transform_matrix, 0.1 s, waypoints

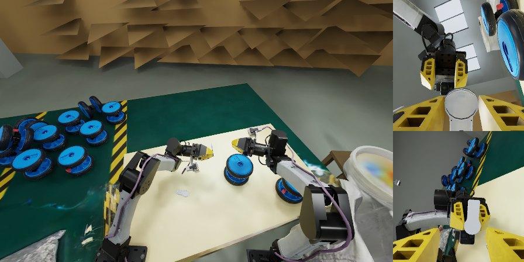R 406 -152 255, 33 94 -11, 40 -24 -89, 44. L 388 -46 196, -17 -98 10, 30 -15 -94, 31. Camera -71 19 842, 68 1 -73, 3 -100 2
right matrix: 0.856 0.400 0.327 0.406 -0.248 -0.238 0.939 -0.152 0.453 -0.885 -0.105 0.255; gripper: 0.044
left matrix: -0.939 0.299 -0.169 0.388 0.129 -0.148 -0.981 -0.046 -0.318 -0.943 0.100 0.196; gripper: 0.031

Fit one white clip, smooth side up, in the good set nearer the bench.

right matrix: 0.859 0.446 0.251 0.420 -0.154 -0.242 0.958 -0.121 0.488 -0.861 -0.139 0.250; gripper: 0.043
left matrix: -0.848 0.481 -0.221 0.387 0.138 -0.203 -0.969 -0.054 -0.512 -0.853 0.106 0.215; gripper: 0.028
